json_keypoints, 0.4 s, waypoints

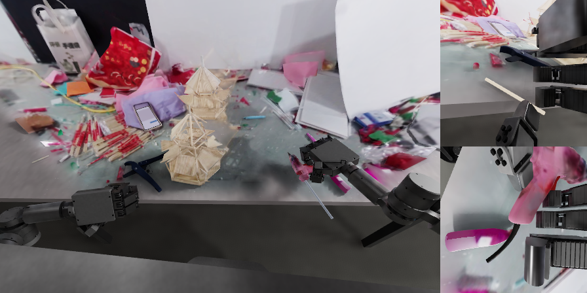R 517 -285 41, 1 1 -100, -100 7 -1, 23, tips -60 -75 128, -67 -110 133, -37 -114 121, -6 -90 64. L 359 374 4, 59 13 -79, 52 -82 25, 7, tips -58 97 112, -54 107 107, -30 130 118, -11 105 32. Base. Head 5 50. Camera 61 6 679, 64 7 -77, 9 -100 -1
{"right": {"points": [515.2, -286.2, 160.8, 538.0, -287.0, 41.1, 495.0, -283.9, 40.6], "thumb": [-59.6, -75.3, 128.3], "index": [-66.6, -110.2, 132.6], "middle": [-36.9, -113.9, 121.3], "ring": [-5.6, -90.0, 63.9]}, "left": {"points": [287.3, 358.0, 99.3, 365.5, 362.6, 7.5, 351.6, 384.6, 0.6], "thumb": [-57.8, 97.4, 111.5], "index": [-54.4, 107.5, 107.4], "middle": [-29.9, 129.9, 117.9], "ring": [-11.2, 105.0, 32.3]}, "base": [0.0, 0.0, 0.000], "head": [0.088, 0.872]}

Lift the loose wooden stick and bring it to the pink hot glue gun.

{"right": {"points": [515.5, -287.0, 160.2, 531.6, -286.3, 40.4, 501.5, -284.2, 40.1], "thumb": [-59.2, -75.3, 128.6], "index": [-66.6, -110.1, 132.5], "middle": [-37.2, -114.7, 121.9], "ring": [-5.6, -89.9, 63.8]}, "left": {"points": [286.6, 358.0, 98.0, 365.2, 361.7, 6.2, 350.3, 385.1, -1.1], "thumb": [-57.8, 97.1, 112.0]}, "head": [0.086, 0.868]}
